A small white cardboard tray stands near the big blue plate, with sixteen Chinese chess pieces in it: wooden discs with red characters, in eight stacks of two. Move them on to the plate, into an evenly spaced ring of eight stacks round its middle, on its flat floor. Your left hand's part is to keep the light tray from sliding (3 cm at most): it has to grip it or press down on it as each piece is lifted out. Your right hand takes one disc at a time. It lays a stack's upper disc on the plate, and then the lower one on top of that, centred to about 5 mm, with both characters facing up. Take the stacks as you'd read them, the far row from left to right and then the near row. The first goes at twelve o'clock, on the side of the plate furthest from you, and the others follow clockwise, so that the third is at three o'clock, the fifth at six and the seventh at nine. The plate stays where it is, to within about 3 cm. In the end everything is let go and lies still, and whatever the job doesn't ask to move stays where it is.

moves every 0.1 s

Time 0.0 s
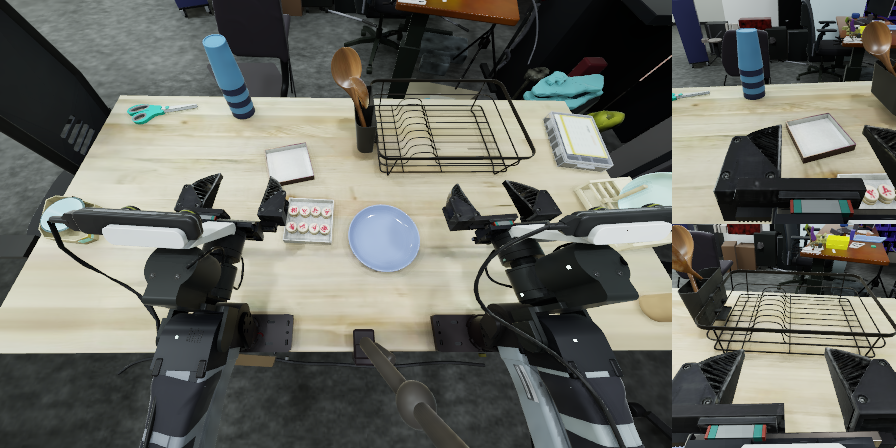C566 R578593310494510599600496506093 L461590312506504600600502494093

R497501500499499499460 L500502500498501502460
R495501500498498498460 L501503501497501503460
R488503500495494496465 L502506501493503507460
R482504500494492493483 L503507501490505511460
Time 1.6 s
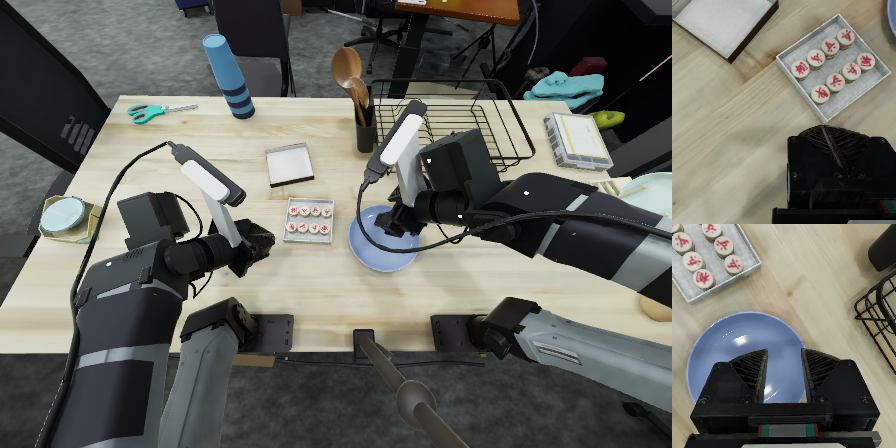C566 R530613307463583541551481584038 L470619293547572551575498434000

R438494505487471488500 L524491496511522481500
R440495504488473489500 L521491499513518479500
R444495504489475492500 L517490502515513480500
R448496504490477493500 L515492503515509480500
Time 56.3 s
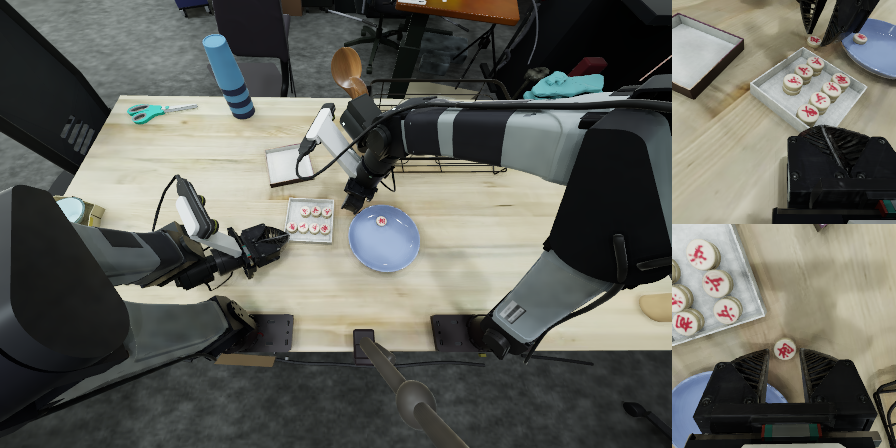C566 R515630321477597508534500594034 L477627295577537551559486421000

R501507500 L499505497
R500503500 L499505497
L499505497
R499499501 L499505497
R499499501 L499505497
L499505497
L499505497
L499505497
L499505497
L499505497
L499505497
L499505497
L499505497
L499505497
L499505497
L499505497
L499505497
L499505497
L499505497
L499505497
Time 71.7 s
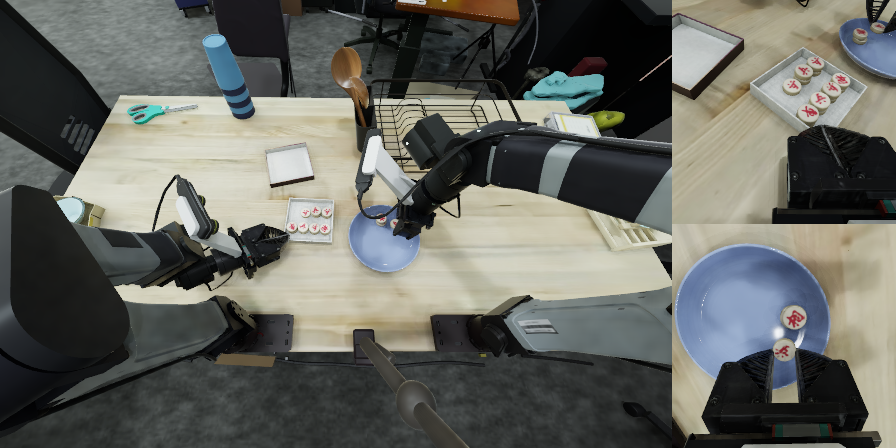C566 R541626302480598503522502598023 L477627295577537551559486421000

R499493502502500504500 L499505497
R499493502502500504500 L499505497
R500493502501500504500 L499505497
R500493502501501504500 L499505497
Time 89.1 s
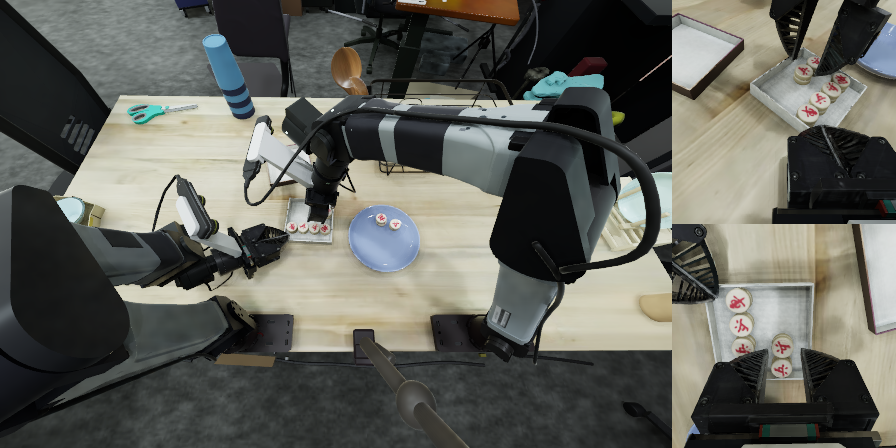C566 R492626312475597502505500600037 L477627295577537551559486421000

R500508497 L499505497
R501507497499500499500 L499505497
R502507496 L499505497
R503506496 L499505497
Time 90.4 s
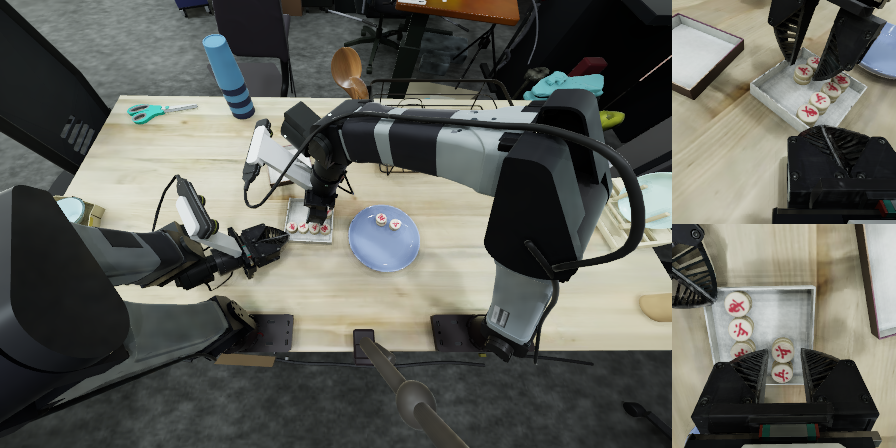C566 R491628312476597501505500600037 L477627295577537551559486421000

R502502498 L499505497
L499505497
L499505497
L499505497
R501500500500500499480 L499505497
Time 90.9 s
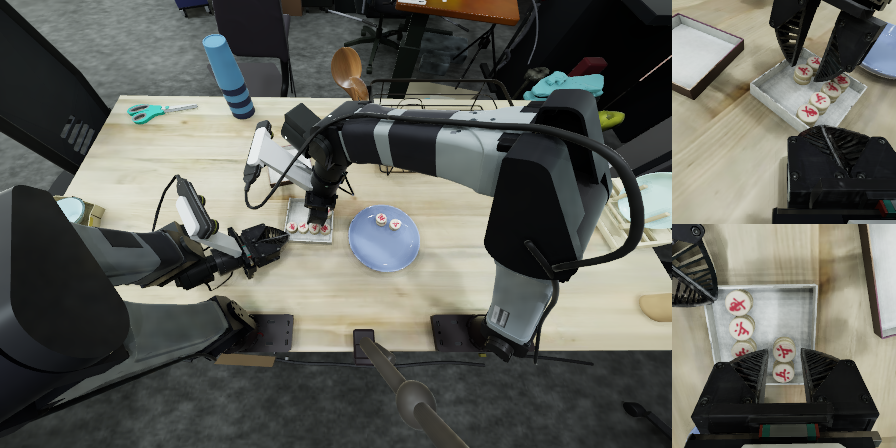C566 R492628312476597501505500600032 L477627295577537551559486421000

R500500500500500499480 L499505497
R500500500500500500490 L499505497
R500500500500500500494 L499505497
R500500500500500500494 L499505497
R500500500500500500494 L499505497
R498489502502500502504 L499505497
R497477503503500504500 L499505497
R496469504505500506500 L499505497
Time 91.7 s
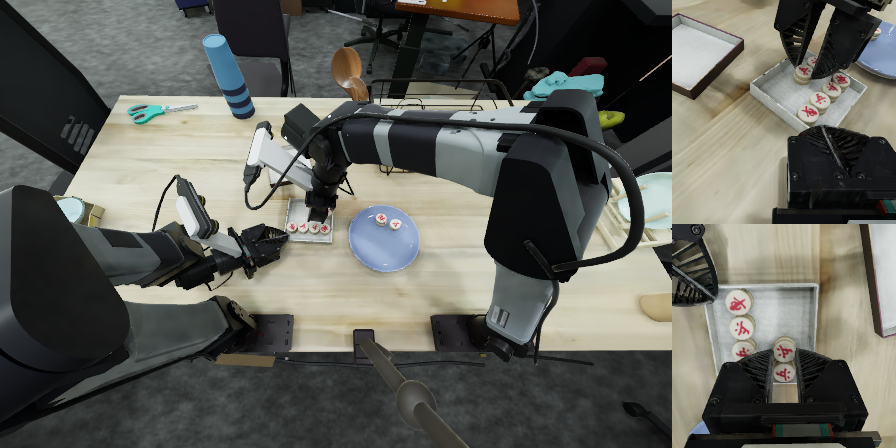C566 R492628312477597501505500600023 L477627295577537551559486421000

R494461506507500508500 L499505497
R502459504507505508500 L499505497
R511461501507509507500 L499505497
R531472494504518504500 L499505497
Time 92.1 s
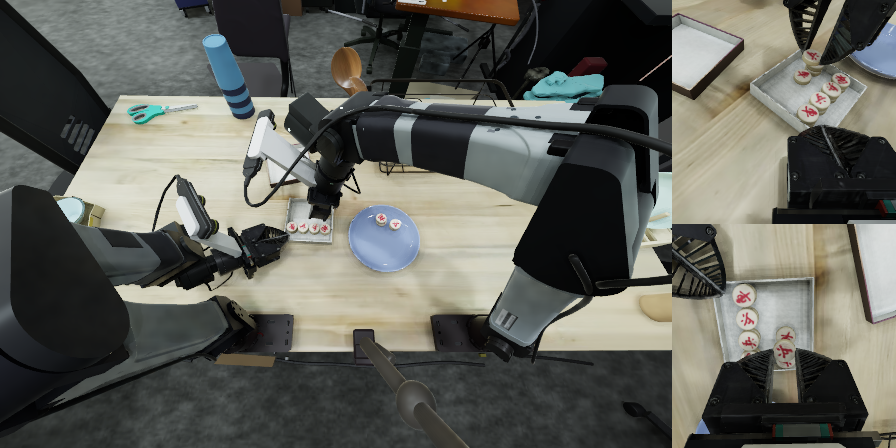C566 R494622310473596505509497600023 L477627295577537551559486421000

R546482490502525502500 L499505497
R563487485501533501500 L499505497
R572489487501539501500 L499505497
R578489488500543501500 L499505497
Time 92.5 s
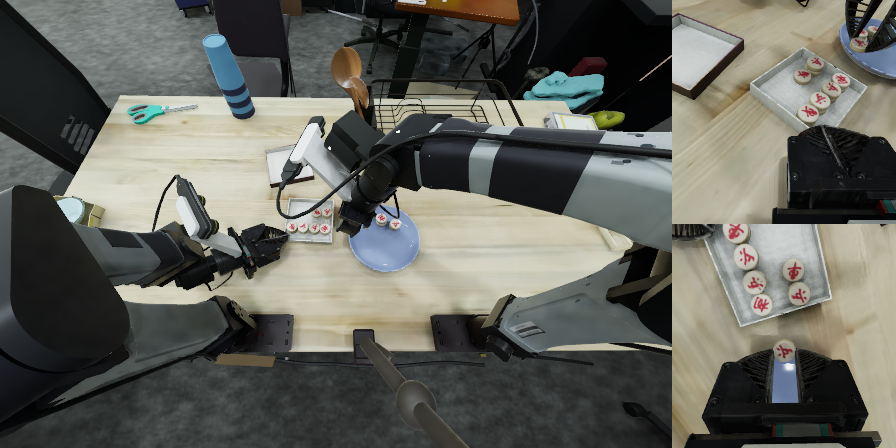C566 R515621301479597510538499593023 L477627295577537551559486421000

R577491489501544502500 L499505497
R571498489500542502500 L499505497
R565503489500538502500 L499505497
R549507493501530501500 L499505497
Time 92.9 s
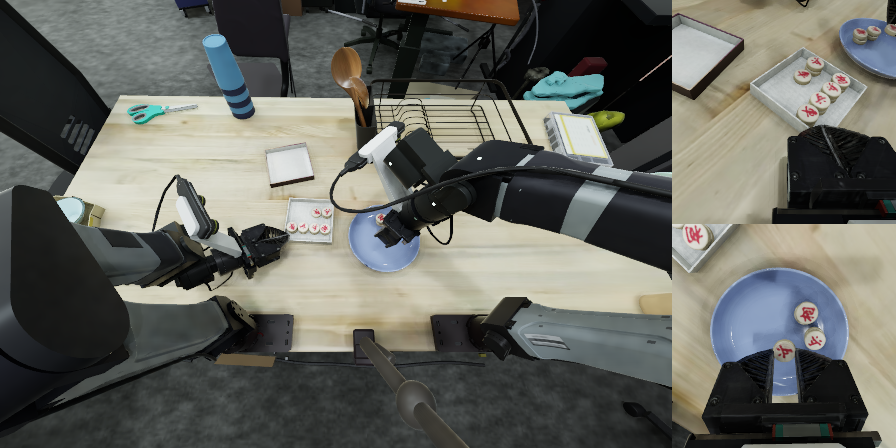C566 R537622295485598515571500570023 L477627295577537551559486421000

R537508496501524501500 L499505497
R521505502502515502500 L499505497
R511502505503509502500 L499505497
R505497507504505502500 L499505497
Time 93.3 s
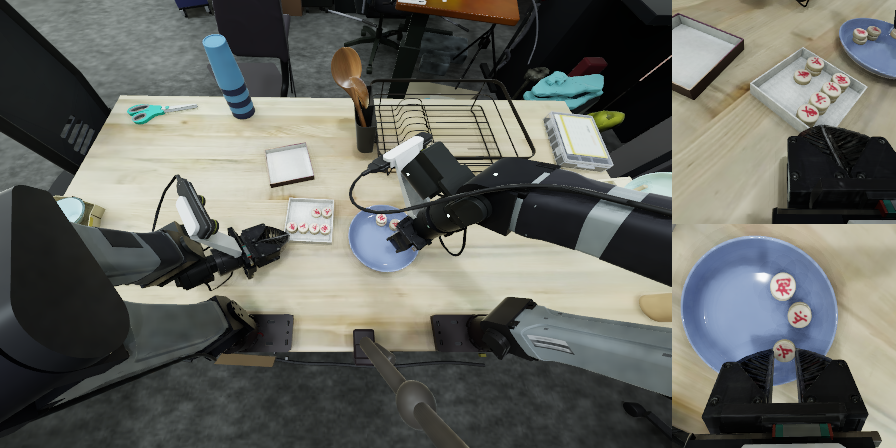C566 R544626293488598515581501559023 L477627295577537551559486421000

R503495506504503502500 L499505497
R503494507504503502500 L499505497
R503494507504502501500 L499505497
R503494507504502501500 L499505497
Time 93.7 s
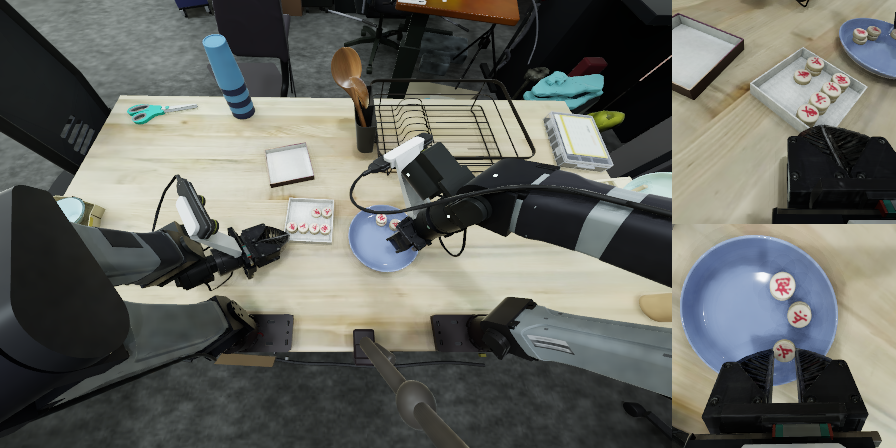C566 R544626293487598516581501559023 L477627295577537551559486421000

R503494507504502501500 L499505497
R502495506504502501500 L499505497
R502497503 L499505497
R502500501 L499505497
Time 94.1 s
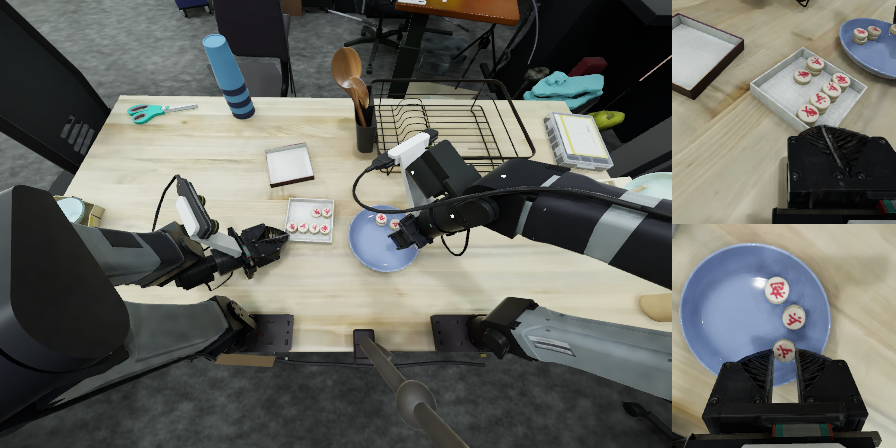C566 R545624295487597519582500557023 L477627295577537551559486421000

L499505497498500502500
L499505497
L499505497
L499505498
R500501501 L499505498
R501502503 L499505497
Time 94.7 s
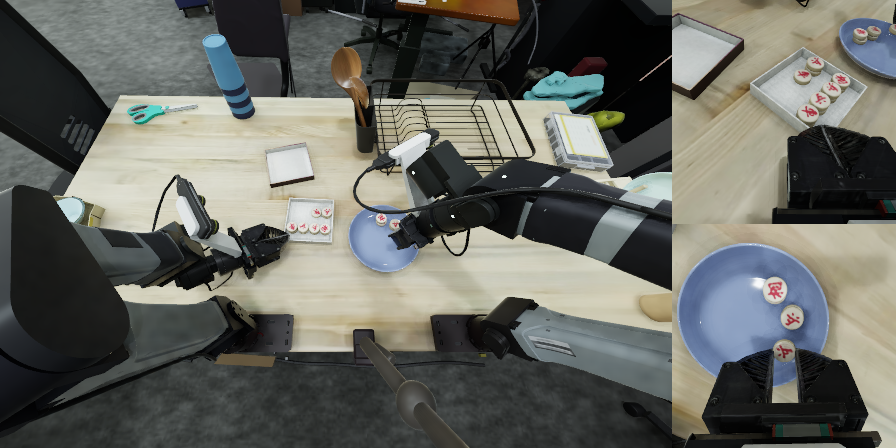C566 R545625295487597520582500557023 L477627295577537551559486421000

R501507502 L499505497
R501511501 L499505498
R501514498 L499505497498500502500
R501514497497499499500 L499505497
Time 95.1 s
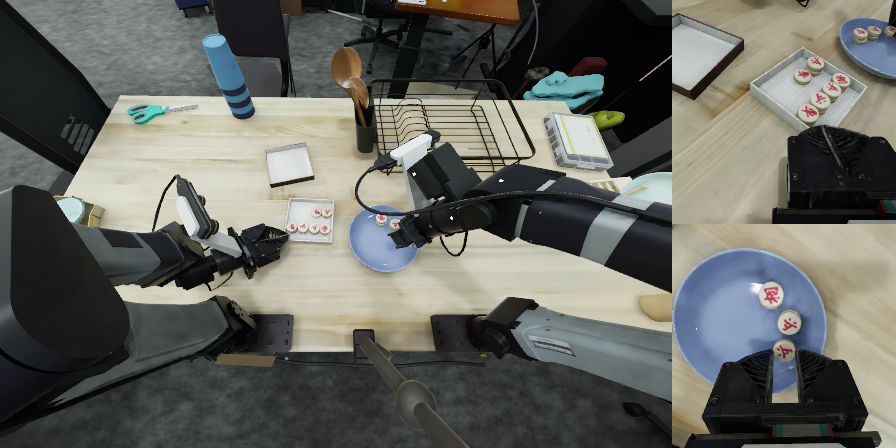C566 R545627296486597522583500556023 L477627295577537551559486421000

R501512497497499499500 L499505497
R501510497497499499500 L499505497
R500507497 L499505498
R500506497 L499505498
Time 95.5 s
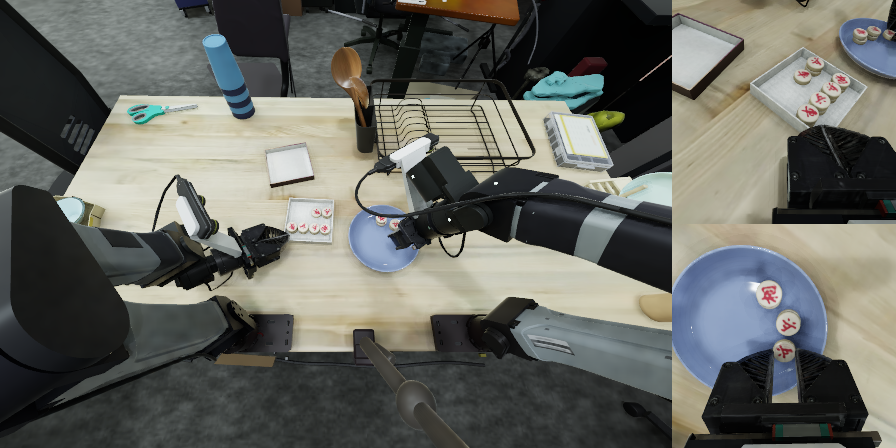C566 R545628296486597521583500556023 L477627295577537551559486421000

R499505498 L499505497
R499505498 L499505497
R499505498 L499505497
R499503498 L499505497
R498501499 L499505497
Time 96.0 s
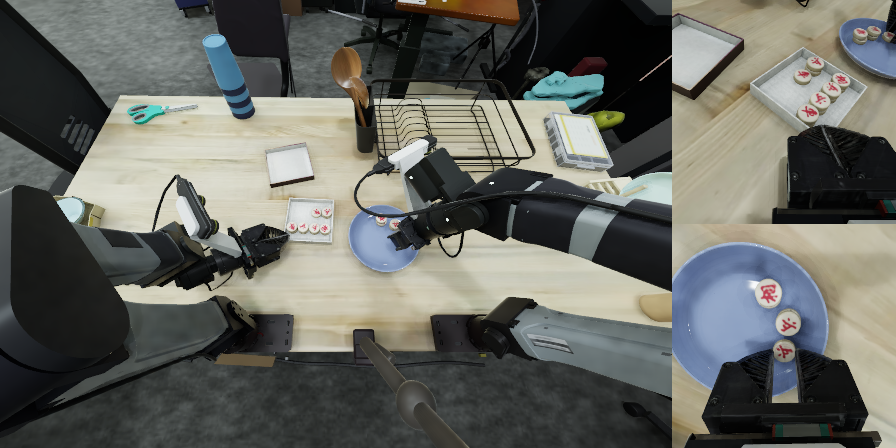C566 R546629296487597520583500556023 L477627295577537551559486421000

L499505498
L499505498
R499500500500499500514 L499505497
R499499500501499500511 L499505497
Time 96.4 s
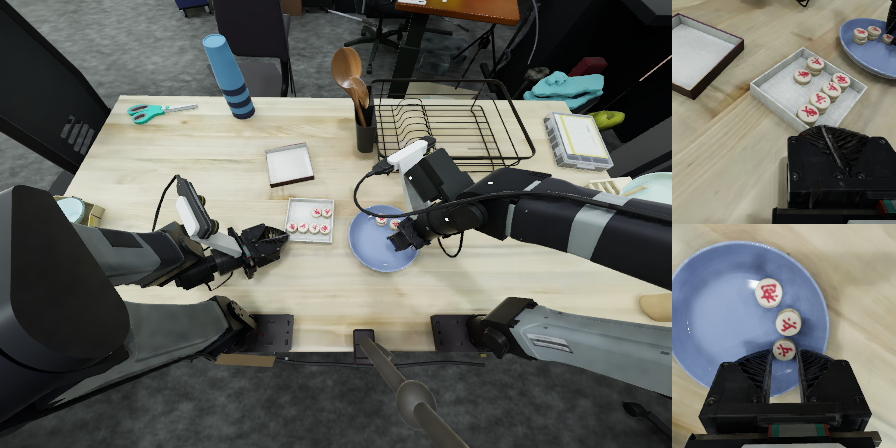C566 R546630295488597519583499556031 L477627295577537551559486421000

R499499500500499500506 L499505497
L499505497
L499505498
L499505498
R499492501503500502500 L499505497
R498484502505500504500 L499505497
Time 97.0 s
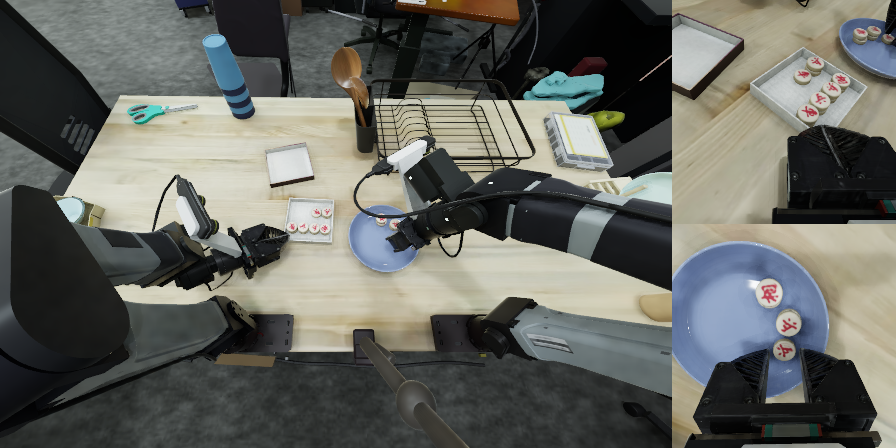C566 R546629296487597520582499557034 L477627295577537551559486421000

R498476501507500505500 L499505497498500502500
R499472500507500505500 L499505497
R491472502504496503500 L499505497
R482472507503492502500 L499505497
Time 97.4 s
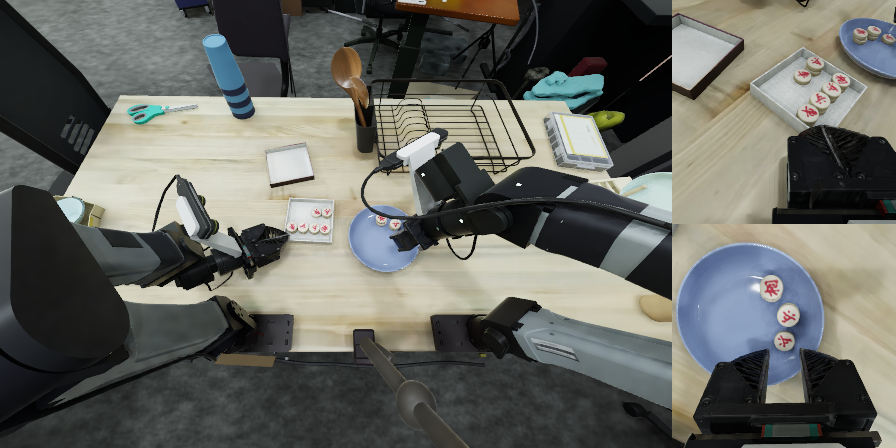C566 R546623295484596524582499558034 L477627295577537551559486421000

R463477516503484502500 L499505498
R447484518502476501500 L499505498
R433493518500468500500 L499505497
R424494521500462500500 L499505497
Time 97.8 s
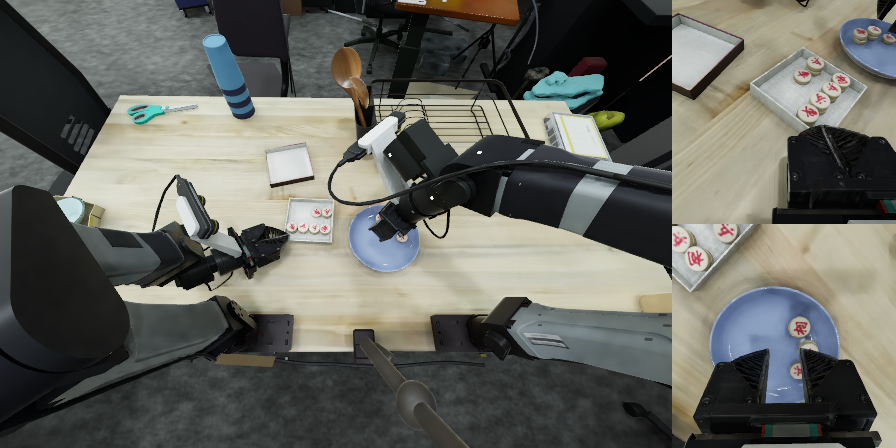C566 R530620301480596518566499575034 L477627295577537551559486421000

R418494523501459501500 L499505498
R417495522502457501500 L499505498
R424500518502459500500 L499505497
R430504515502462500500 L499505497
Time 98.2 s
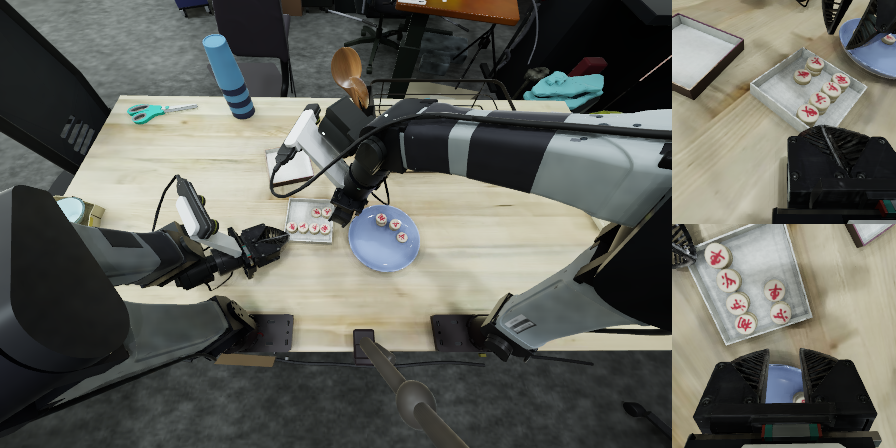C566 R505622310476597508531499595034 L477627295577537551559486421000

R446507510502469501500 L499505497
R458508507501476501500 L499505497
R475505502501484501500 L499505498
R483503500501491502500 L499505498
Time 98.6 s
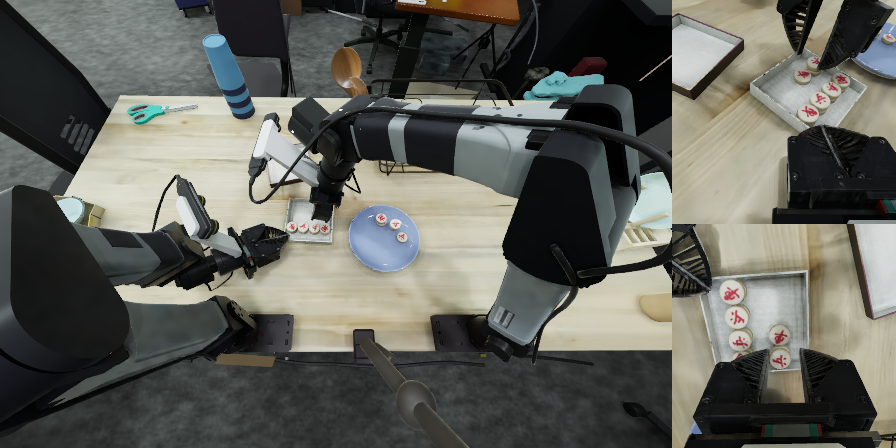C566 R495626313476597503509499600034 L477627295577537551559486421000

R489499497501494502500 L499505497498500502500
R490497498500496502500 L499505497
R490497497500497502500 L499505497
R490497497 L499505498
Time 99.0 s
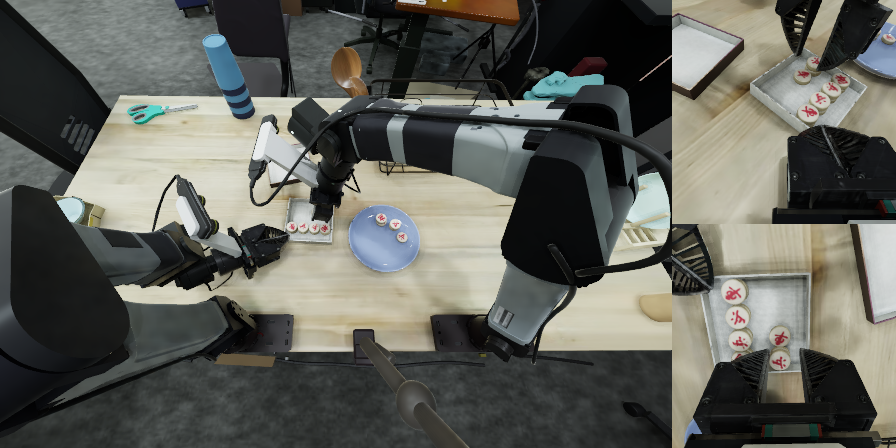C566 R495626313476597503507498600034 L477627295577537551559486421000

R491497497 L499505498
R491497497 L499505497
R491497498 L499505497
R494498499 L499505497
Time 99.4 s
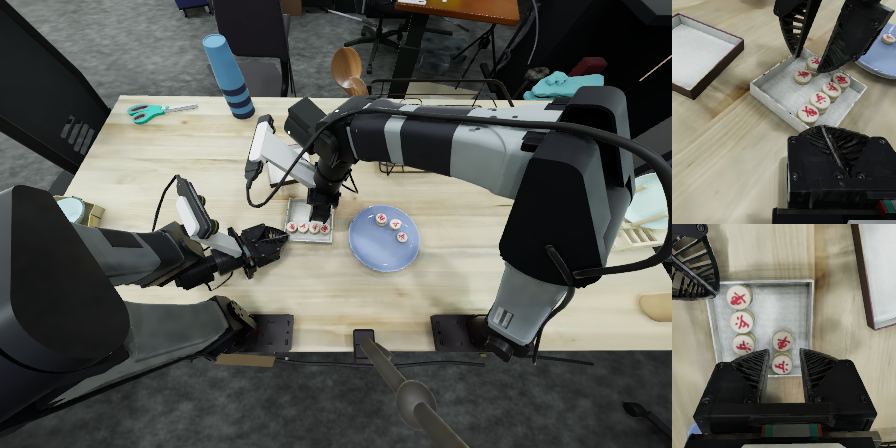C566 R493625312474597503505498600034 L477627295577537551559486421000

R498500500 L499505498
L499505498
L499505497
L499505497
R499504499499500499500 L499505497
R499508498 L499505498
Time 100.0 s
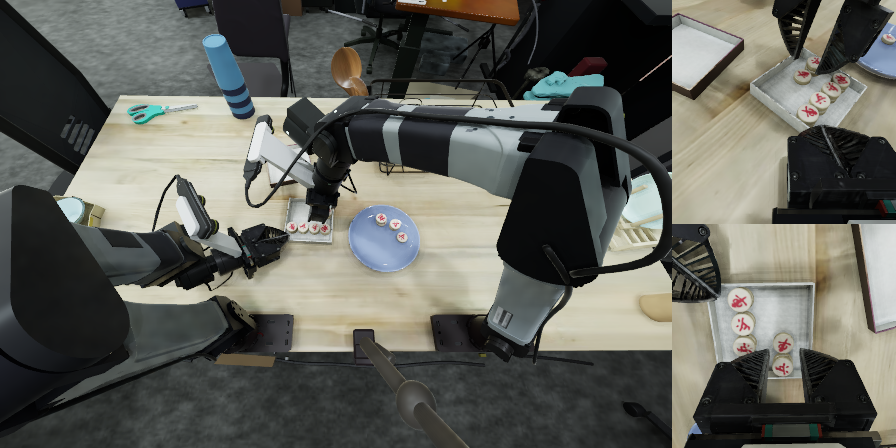C566 R492626312474597502505499600034 L477627295577537551559486421000

R499513498498500498500 L499505498
R500515498498501498500 L499505497498500502500
R500514498 L499505497
R500510499 L499505498
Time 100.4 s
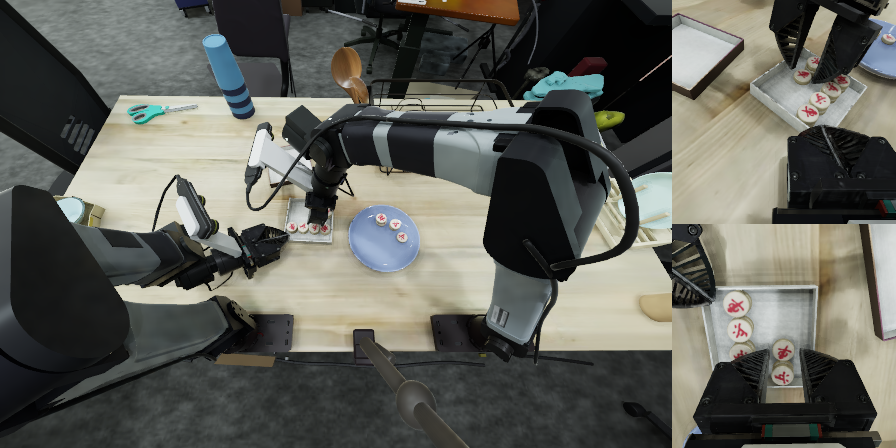C566 R491630312476597501504500600034 L477627295577537551559486421000

R501506498 L499505497
R502505497 L499505497
R503505496 L499505497
R503504496 L499505498
R503504496 L499505498
R503504496 L499505497
R503504496 L499505497
R503504497 L499505497
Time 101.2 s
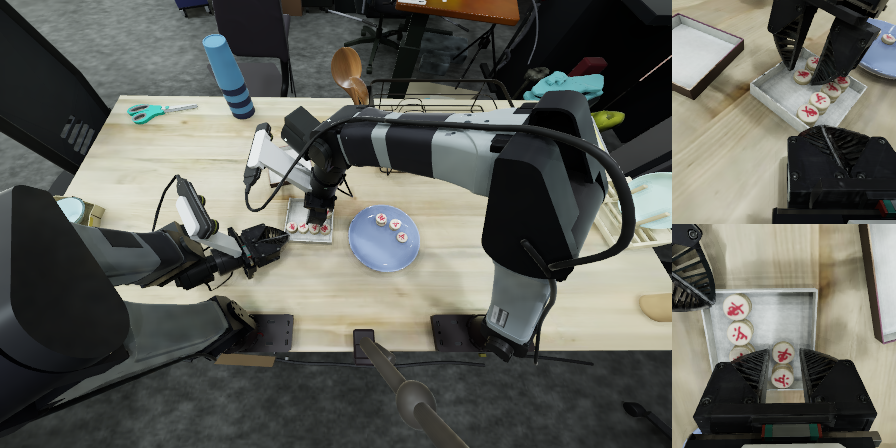C566 R491630312475597501504500600034 L477627295577537551559486421000

R504504497 L499505498
R504504498 L499505498
R503502499 L499505497
L499505497
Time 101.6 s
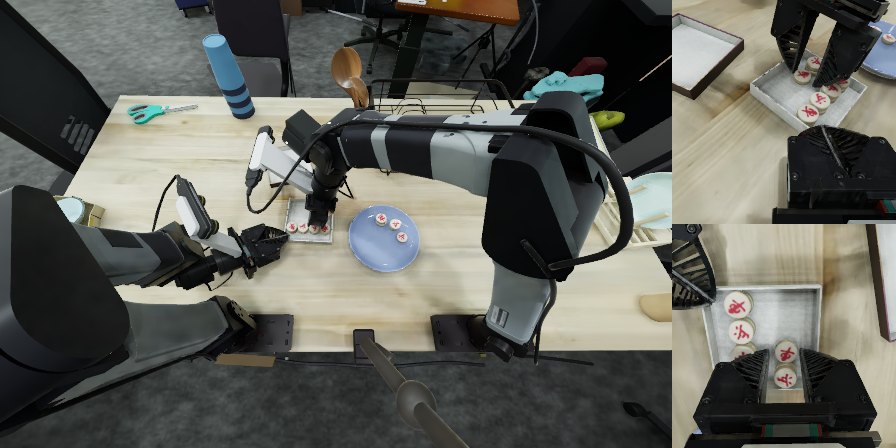C566 R492631311476597500505501600034 L477627295577537551559486421000

L499505498
L499505497
R500499501500500499483 L499505497
R500500501500500499483 L499505498
R500499501500500500491 L499505497498500502500
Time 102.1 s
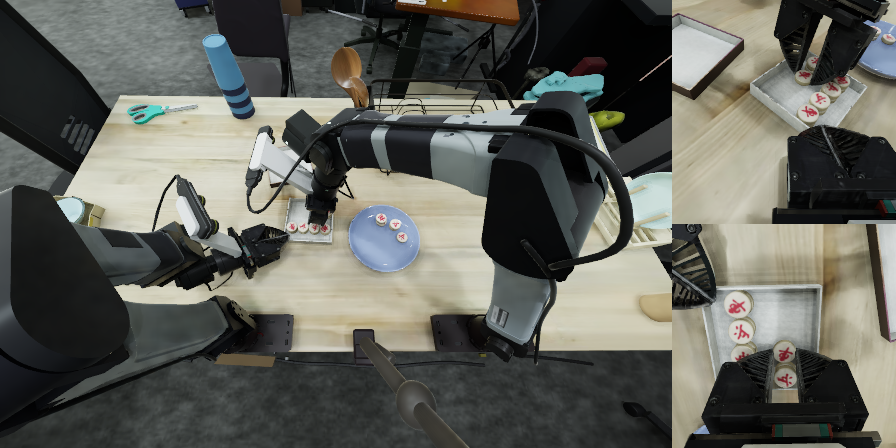C566 R492631311476597500505501600023 L477627295577537551559486421000

R500499501500500500494 L499505497498500502500
R500499501500500500494 L499505497
R500499501500500500494 L499505498
R498488503502500502504 L499505498
R496477504504500504500 L499505497
R495469506506500506500 L499505497
R493461507507500507500 L499505497
R500455505508504508500 L499505498
R508452504508507508500 L499505498
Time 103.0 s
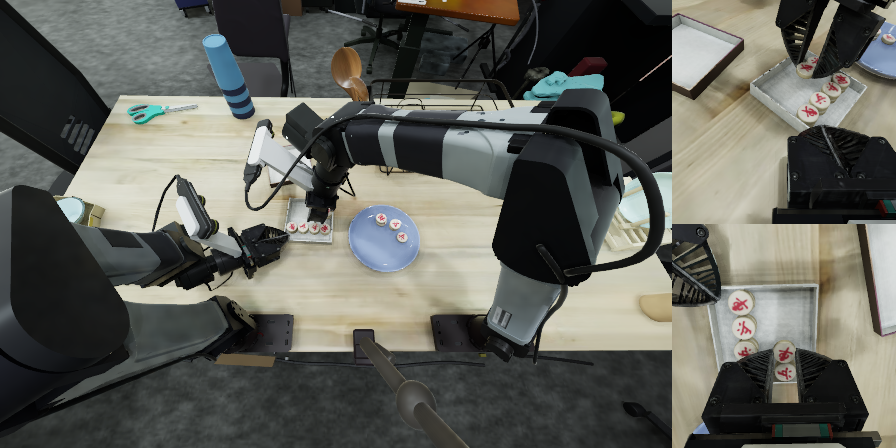C566 R492626311474596503506499600023 L477627295577537551559486421000

R528459497507516506500 L499505497498500502500
R546471491505524503500 L499505497
R566485485501533500500 L499505497
R577491486500540499500 L499505497
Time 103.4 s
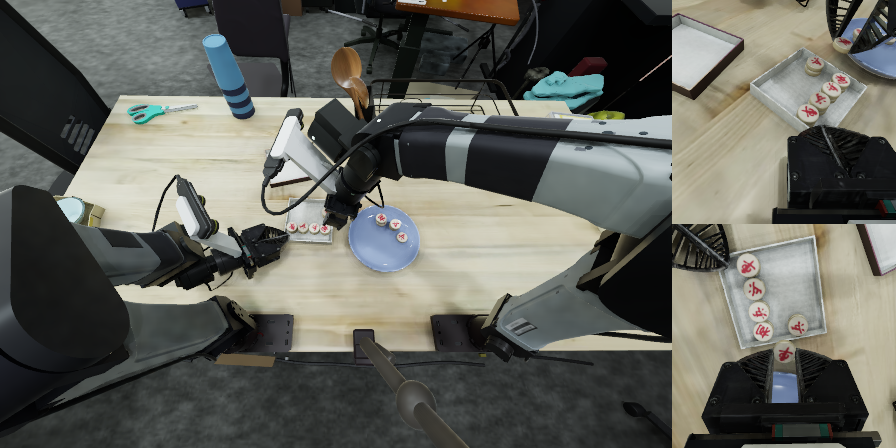C566 R502619305472596509522497597023 L477627295577537551559486421000

R583494486499544498500 L499505498
R584496485499545499500 L499505498
R577501486499542500500 L499505497
R572507485498539499500 L499505497
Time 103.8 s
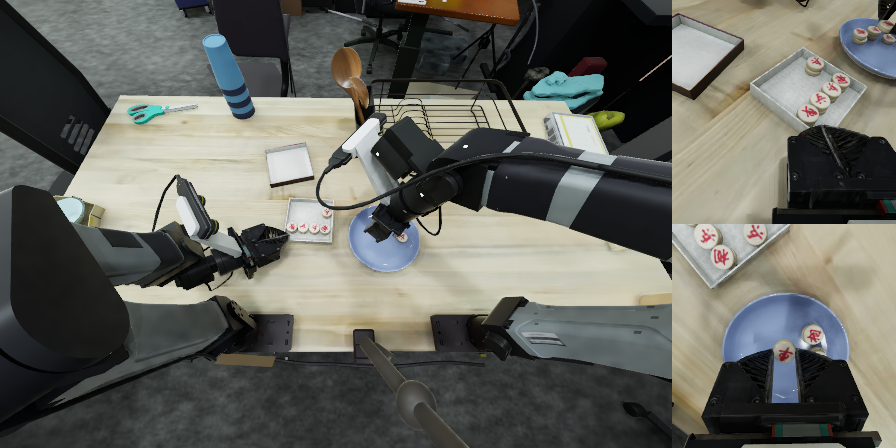C566 R531619298481597516564500577023 L477627295577537551559486421000

R556510489499531499500 L499505498
R543512492500524499500 L499505498
R526509497501515500500 L499505497
R515506501502509500500 L499505497
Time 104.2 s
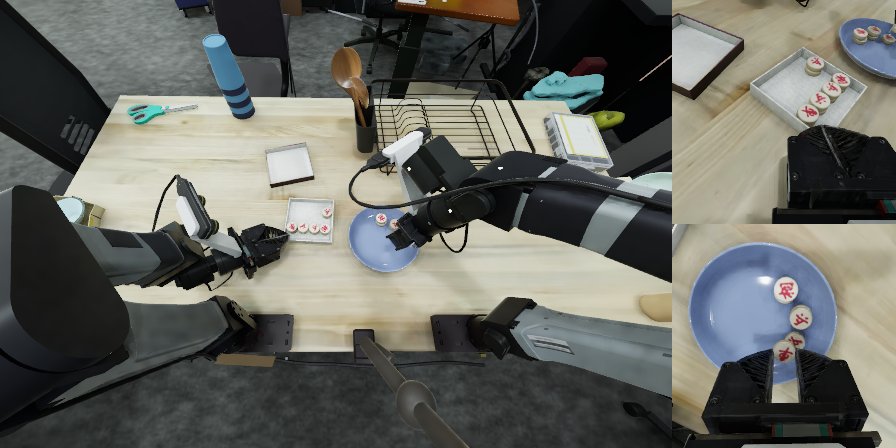C566 R543624294486598515580502560023 L477627295577537551559486421000

R508501504504505500500 L499505498
R507499504504504500500 L499505498
R507498504504503500500 L499505497498500502500
R506497504504503500500 L499505497
